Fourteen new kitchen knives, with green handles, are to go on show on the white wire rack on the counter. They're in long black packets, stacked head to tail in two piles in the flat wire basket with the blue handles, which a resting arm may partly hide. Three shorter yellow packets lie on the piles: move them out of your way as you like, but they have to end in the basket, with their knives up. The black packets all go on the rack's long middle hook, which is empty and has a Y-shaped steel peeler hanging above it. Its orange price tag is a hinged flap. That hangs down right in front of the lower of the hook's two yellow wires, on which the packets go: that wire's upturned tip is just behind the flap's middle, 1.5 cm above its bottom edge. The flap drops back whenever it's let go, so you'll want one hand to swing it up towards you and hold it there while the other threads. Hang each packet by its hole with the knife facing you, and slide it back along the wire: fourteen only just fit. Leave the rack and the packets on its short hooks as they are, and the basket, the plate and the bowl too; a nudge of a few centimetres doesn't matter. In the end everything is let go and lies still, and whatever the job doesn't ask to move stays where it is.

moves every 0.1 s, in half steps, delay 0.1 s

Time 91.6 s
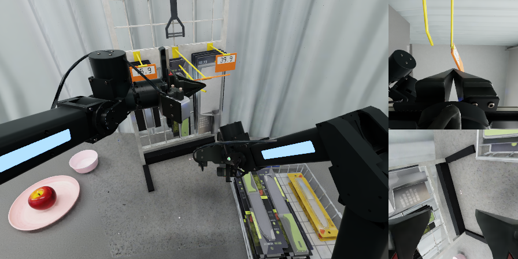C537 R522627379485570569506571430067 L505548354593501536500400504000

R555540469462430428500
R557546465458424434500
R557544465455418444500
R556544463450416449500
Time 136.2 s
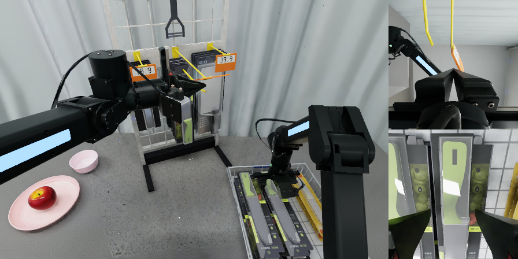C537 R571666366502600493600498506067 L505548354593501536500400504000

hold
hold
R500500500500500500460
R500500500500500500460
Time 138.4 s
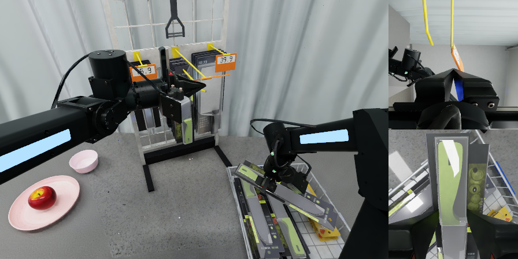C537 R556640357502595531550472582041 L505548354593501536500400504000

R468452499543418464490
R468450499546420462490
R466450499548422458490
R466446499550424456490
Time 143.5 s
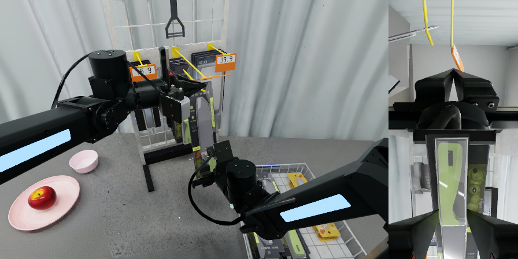C537 R509611358465522591407501463041 L505548354593501536500400504000

R494502518502500502490
R489504537504500502490
R476500568508500503490
R464498591512498505490
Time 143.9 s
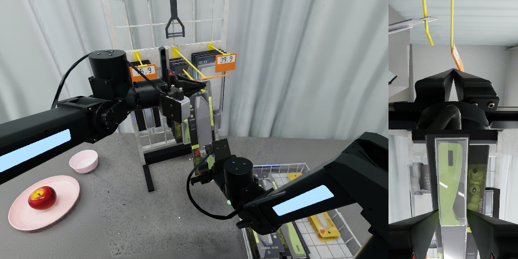C537 R508612363465521591407500464041 L505548354593501536500400504000

R459498601514498505490
R459500601514498505490
R461500601514500505490
R461500601512500503490
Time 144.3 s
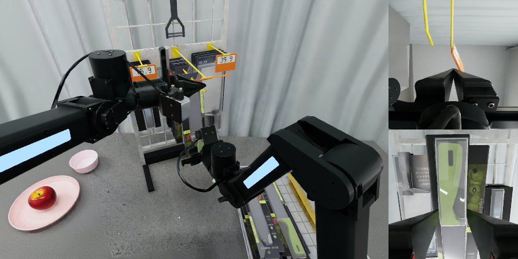C537 R500612383464512592407500463041 L505548354593501536500400504000

R469504579508500503490
R474508560506498501490
R487508531
R495508510
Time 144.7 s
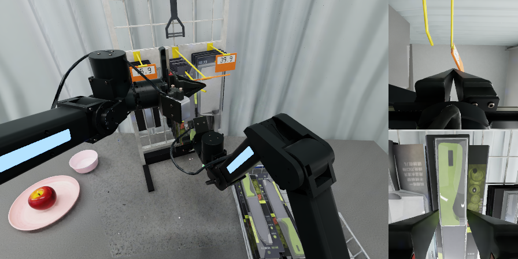C537 R495612397464506593407500463041 L505548354593501536500400504000

R498506502
R498506500
R498506500
R498504500
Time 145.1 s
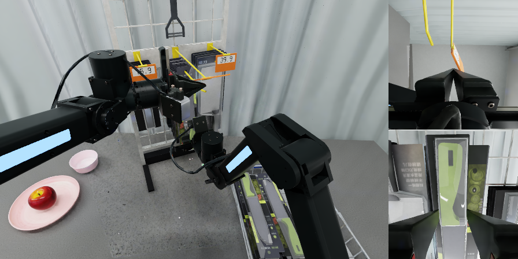C537 R494613398463506593407501463041 L505548354593501536500400504000

R500504500
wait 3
R500502500500500500527
R500500500500500500527
R500500500500500502524
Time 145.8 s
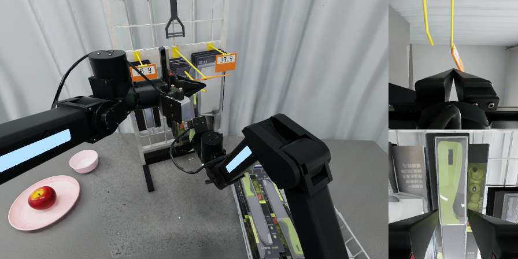C537 R494613398463506593407501463052 L505548354593502536500400504000

R500504500498500500506
R500504500
R500506500
R500504500
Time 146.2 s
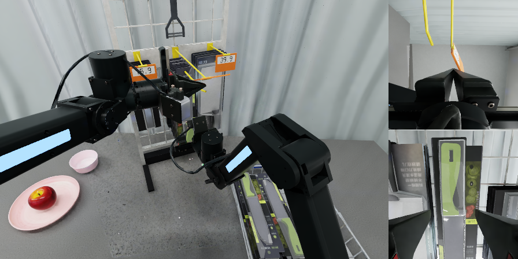C537 R494613398463506593407501463067 L505548354593502536500400504000

R511502473
R521498448
R538504435499500466500
R554510437498498432500
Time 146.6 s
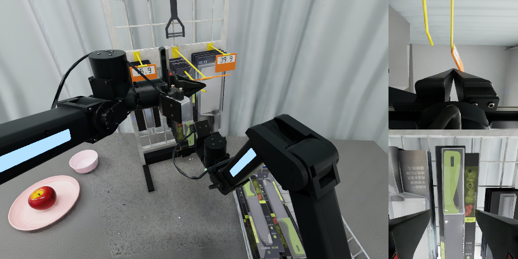C537 R497614392463509592407503462067 L505548354593502536500400504000

R561528453495494405500
R561542467490490395500
R559550475486482392500
R559552475484476394500
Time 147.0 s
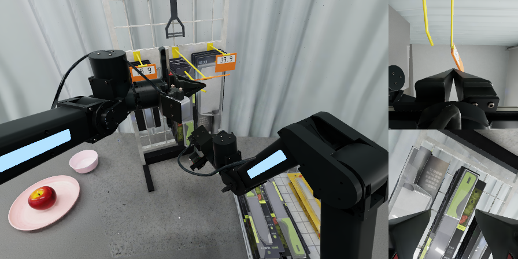C537 R507617384468531589425549456067 L505548354593502536500400504000

R558550477481468398500
R556542477479460402500
R555542475474452407500
R553544473470446411500
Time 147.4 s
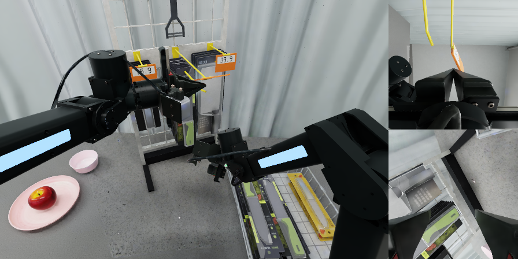C537 R517626380479559578477574437067 L505548354593502536500400504000

R555544471467438417500
R555544471465434422500
R555548469460428428500
R555548465458422434500
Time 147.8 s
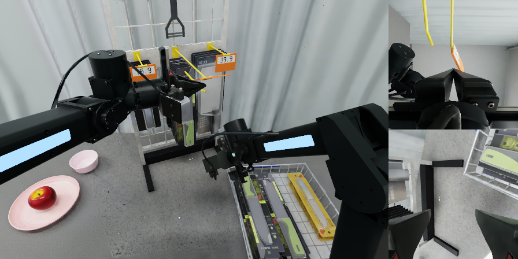C537 R528633376490581557538556427067 L505548354593502536500400504000

R556546463455416444500
R556546463450414451500
R556546463449410461500
R556548459447408469500
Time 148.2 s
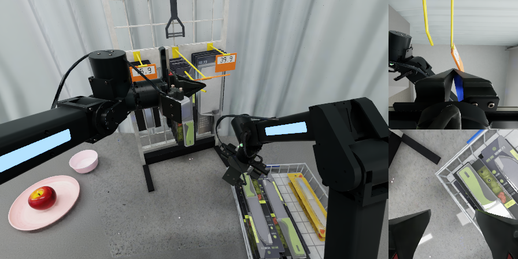C537 R539641372499595530584517448067 L505548354593502536500400504000

R556562457446406479500
R556574457443406489500
R535582465460436494500
R515584473480468498500
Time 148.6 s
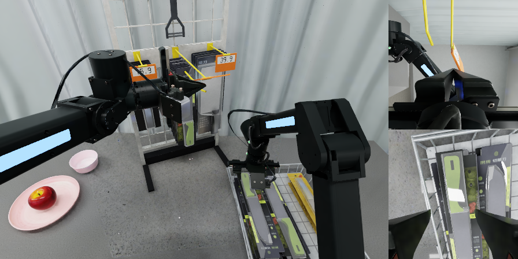C537 R549653367502600499600498496067 L505548354593502536500400504000

R499552486492488501500
R499522490496496500500
R501502490
R501500490
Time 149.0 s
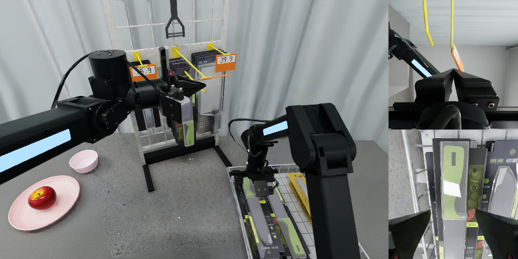C537 R550662366502600495600498506067 L505548354593502536500400504000

R501500488
R501500488
R501500488
R501500492
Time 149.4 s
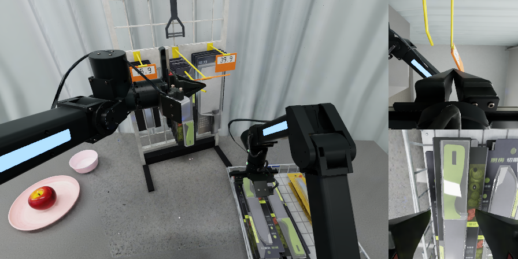C537 R550662365502600494600498506067 L505548354593502536500400504000

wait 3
R500506500
R500512502
R500510502
R500514502
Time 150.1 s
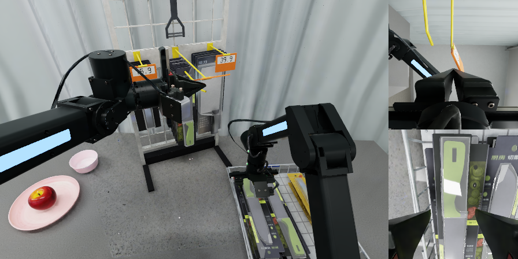C537 R550662365503600494600497506067 L505548354593502536500400504000

R500518502
R500516502
R498516502
R498518502
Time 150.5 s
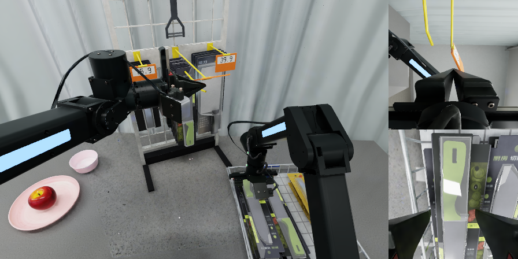C537 R550664365503600494600497506067 L505548354593502536500400504000

R498516502
R500510502
R500506500
R500506500
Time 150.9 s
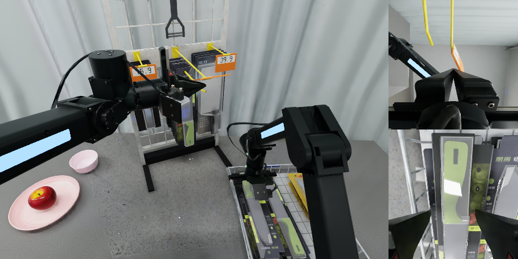C537 R549665365503600494600497506067 L505548354593502536500400504000

R500506500
R500506502
R500506500
hold
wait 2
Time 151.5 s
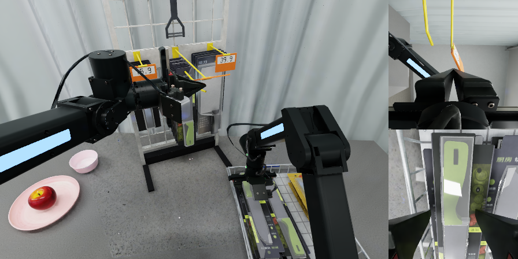C537 R549666365503600494600497506067 L505548354593502536500400504000

hold
R500500500498502502460
R500500500500502500460
R500498500500500500460
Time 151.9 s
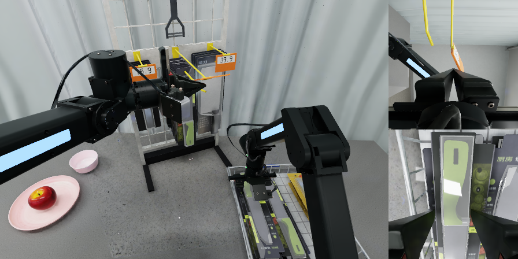C537 R549666365503600493600497506048 L505548354593502536500400504000

R500498502500500502460
R500498502500500502460
R500498502500500502460
hold
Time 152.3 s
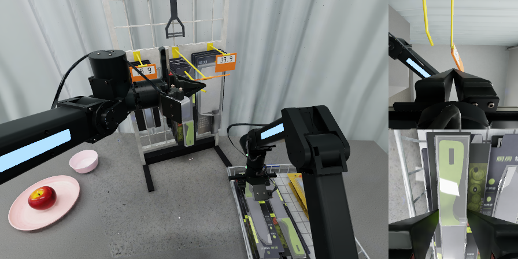C537 R550666365503600493600497506042 L505548354593502536500400504000

hold
R498470500
R500442500
R496410496512524501490
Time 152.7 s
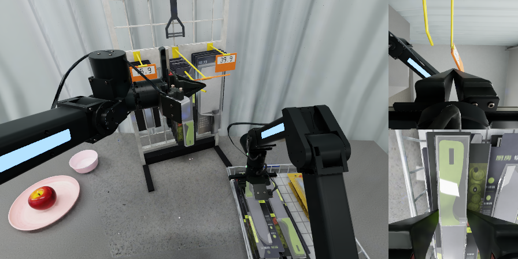C537 R550664365502600492600498506042 L505548354593502536500400504000

R491396489524550504490
R488414483531572511490
R483438484537582517490
R481456486538586526490
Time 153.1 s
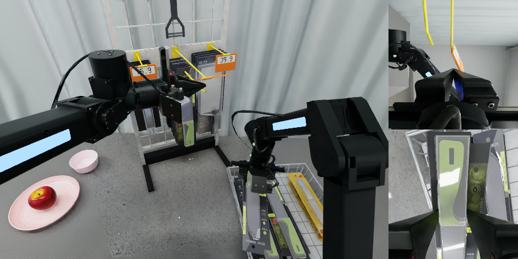C537 R548647362500600507597502475042 L505548354593502536500400504000

R481456492539588532490
R480456494539586540490
R478458494536584545490
R478456496535582551490
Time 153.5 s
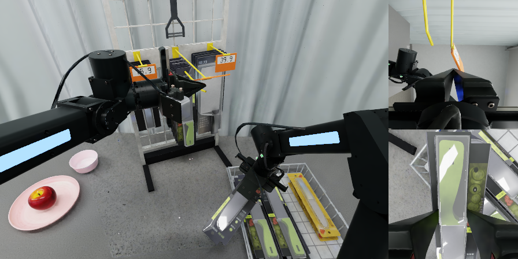C537 R546640357493595530569526433042 L505548354593502536500400504000

R476454498535580557490
R476452498534576563490
R476450498534572569490
R476448498531566573490
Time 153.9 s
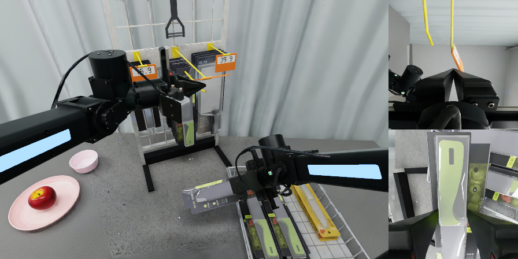C537 R544634354485584552518554418042 L505548354593502536500400504000

R476444498531562579490
R476442496529558583490
R474440496528554587490
R472438495526548591490
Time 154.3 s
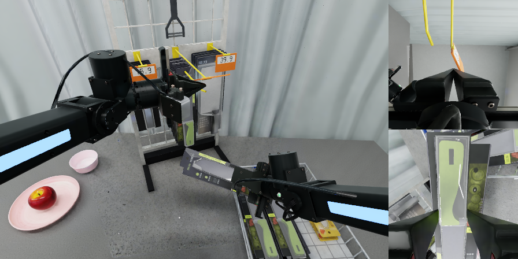C537 R541628350477567571461560430042 L505548354593502536500400504000

R470434495525542595490
R460430494523536597490
R452426494523532599490
R426424499520526584490
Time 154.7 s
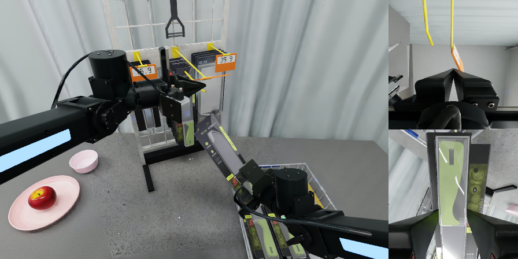C537 R535622346467544583419532451042 L505548354593502536500400504000

R403424505518520570490
R403432509516514548490
R415438512515512534490
R455452512512510519490
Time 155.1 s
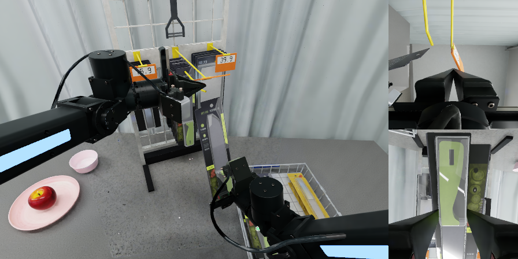C537 R517615345463529588409506459042 L505548354593502536500400504000

R487464509509508513490
R501472508509506509490
R499474506509502509490
R499472506509502509490
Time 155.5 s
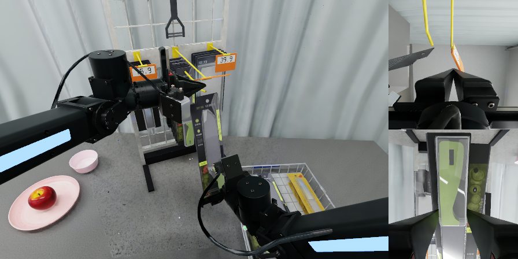C537 R514613346464527589408503462042 L505548354593502536500400504000

R499472506509502507490
R500480504506502505490
R500488504
R500492502
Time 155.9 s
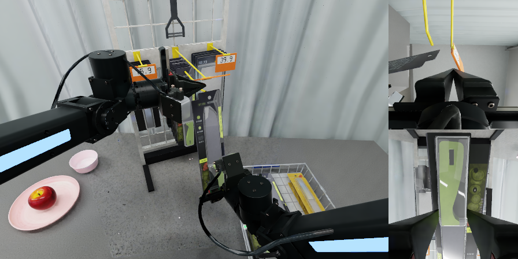C537 R514611347464523590407502463042 L505548354593502536500400504000

R500496500
hold
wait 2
R495496508
R493494515
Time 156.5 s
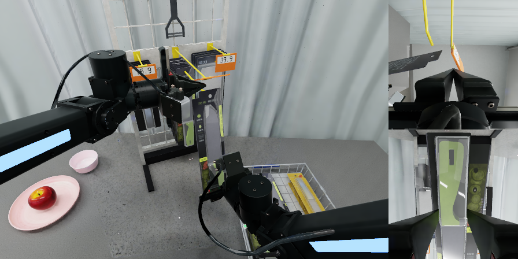C537 R514610347464522591407501463042 L505548354593502536500400504000

R492498519
R492502519
R490506519
R490508519
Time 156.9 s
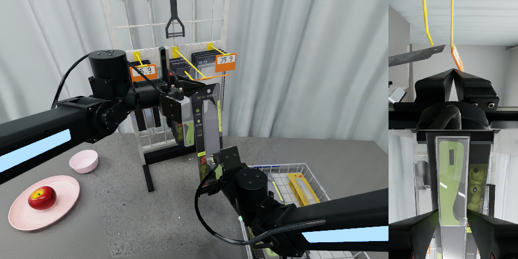C537 R512608351465522591407501464042 L505548354593502536500400504000

R490508519
R490506519
R490508519
R490508519
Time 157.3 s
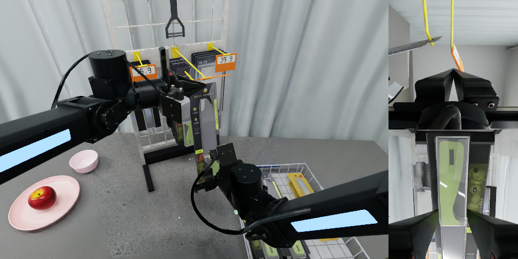C537 R511610354465522591407501464042 L505548354593502536500400504000

R490506521
R490504521
R493502511
R498502504
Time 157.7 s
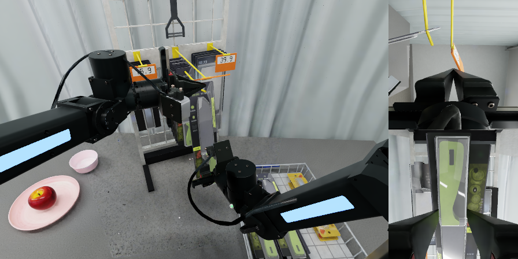C537 R509610358465522591407501464042 L505548354593502536500400504000

hold
hold
hold
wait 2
R490506521504500502490
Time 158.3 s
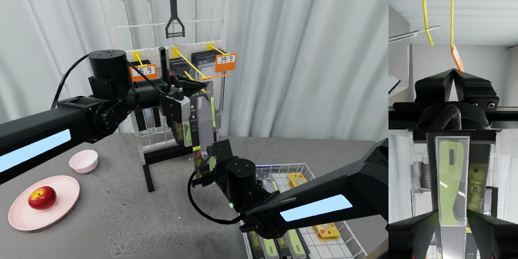C537 R509610358465522591407501464042 L505548354593502536500400504000

R482510543506500503490
R466506581510500505490
R458500611514498505490
R452500624516498505490
